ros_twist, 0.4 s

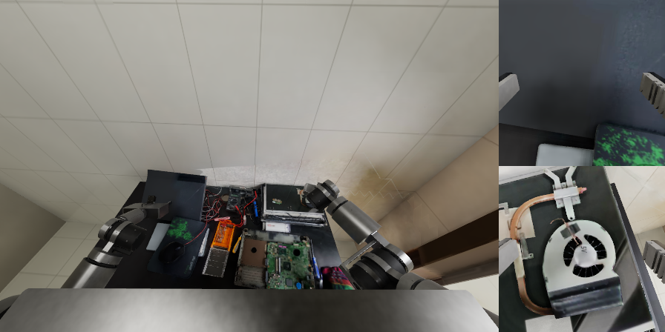R 599 -366 118, 50 -19 -85, -35 -94 0, 78. L 508 427 164, 74 1 -67, 1 -100 -1, 78. Base. Camera 80 1 841, 72 0 -70, 0 -100 1

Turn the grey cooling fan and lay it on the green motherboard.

right_twist: {linear: {x: 0.001, y: -0.004, z: -0.030}, angular: {x: 0.01, y: 0.00, z: -0.01}}
right_gripper: {position: 0.078}
left_twist: {linear: {x: 0.000, y: 0.000, z: 0.000}, angular: {x: 0.00, y: 0.00, z: 0.00}}
left_gripper: {position: 0.078}
cmd_vel: {linear: {x: 0.000, y: 0.000}, angular: {z: 0.000}}
